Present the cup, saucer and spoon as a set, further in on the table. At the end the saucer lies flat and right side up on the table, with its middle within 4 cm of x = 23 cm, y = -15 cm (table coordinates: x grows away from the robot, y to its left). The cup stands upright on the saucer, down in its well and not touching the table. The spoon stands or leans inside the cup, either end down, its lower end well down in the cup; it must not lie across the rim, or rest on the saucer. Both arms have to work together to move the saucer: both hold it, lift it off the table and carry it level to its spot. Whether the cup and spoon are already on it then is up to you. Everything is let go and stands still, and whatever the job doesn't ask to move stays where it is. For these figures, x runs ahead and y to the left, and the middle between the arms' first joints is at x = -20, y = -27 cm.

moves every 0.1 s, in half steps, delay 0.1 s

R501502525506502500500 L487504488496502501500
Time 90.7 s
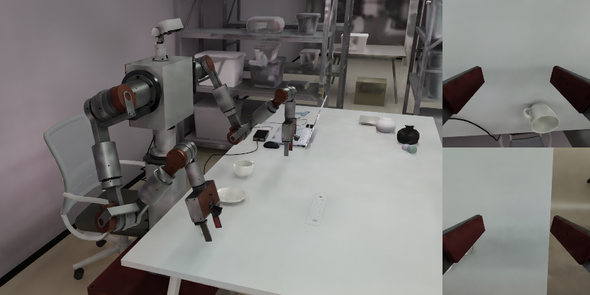C520 R497699573528595489465500406084e423688586 L589696764501600496465497406084e532675791

R500508551513504500500 L473506474491504505500
R500514594523504498492 L449512455484508510493
R499518626528506496492 L433516439479510512493
R499520643533508497490 L420520427476512515490
R501520647533508497493 L414522423476512515492
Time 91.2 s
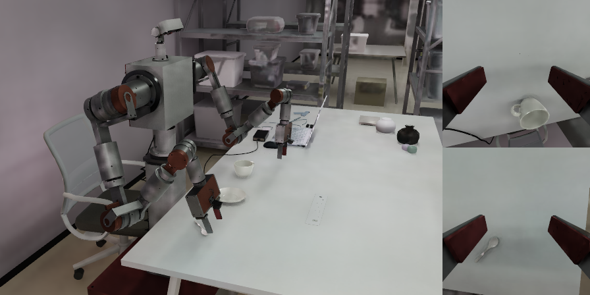C520 R498702597531595506461518410074e422691600 L575699752492598482459480411075e525679787

R499518647533506497491e469512596 L412522423474512516490
R499518647535506498493e460508595 L412522423474512516493e445526488
R499520647535506498491 L412520423474512516491e448524498
R499518649533508497493 L413522425476514515492
R497518648533508497491 L412520423474514516490
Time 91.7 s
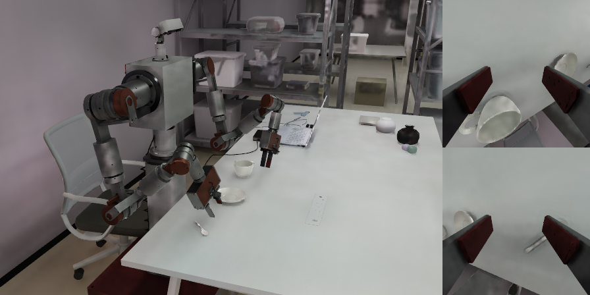C520 R499705635537588531458545421061e412693625 L552705733475589462454455423061e510686783

R497518648535508498492 L410520424475514518493
R498518639533508498491e433484567 L419518430476512515492e451518512
R498516635532506499493e434484547 L427516435480510514493e460516525
R495514598521504499495 L446514458486508509495
R496508565515504501500 L464508471490504508500
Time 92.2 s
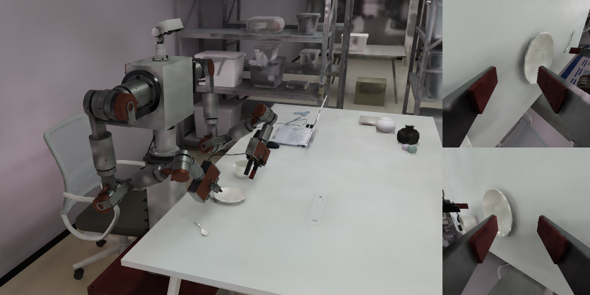C520 R499709669542576550456565438048e398690642 L533710717461577449453436439048e498690782

R496504531509502501500e485500499 L483502483495502504500e497504514
R497502510e494504485 L495500491e506502515
hold
hold
hold
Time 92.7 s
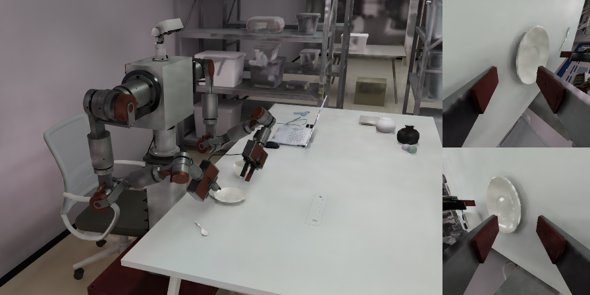C520 R498710672542574552455567440047e394689644 L531710715459575448453434442048e496691784

L501498496
hold
hold
R508516510500500500487 L489514487500500500487
R514530520500500500487 L480530475500500500487
R516536526500500500485 L476536470500500500484e485508523
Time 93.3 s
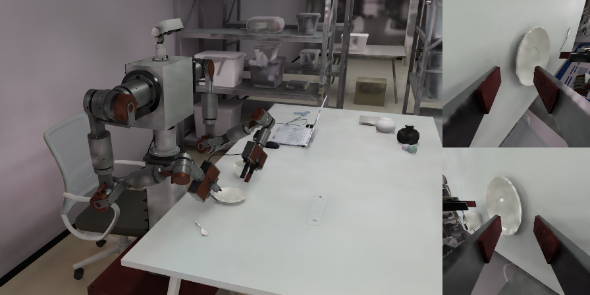C520 R500713674542574552455567441036e394689644 L529713712459575448454434441037e495691784

R516536526500500500489e500508477 L476536468500500500488e491508529
R515530522500500500494e504512469 L478532476500500500494
R512524515 L482526479
R510516516 L486516484
R509510514 L489510487e511502524
